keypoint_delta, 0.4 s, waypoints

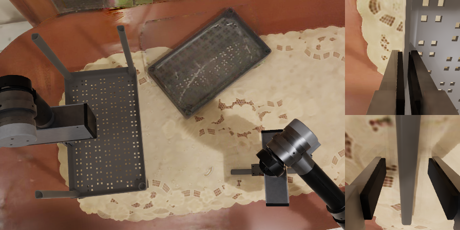R 270 851 44, 34 94 0, -1 0 100, 31. L -219 769 102, 1 99 -13, 99 1 11, 3. Camera 872, 1 98 21, 100 -1 0

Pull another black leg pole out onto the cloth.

R535471502430514495431514504 L500500499495500501504500502
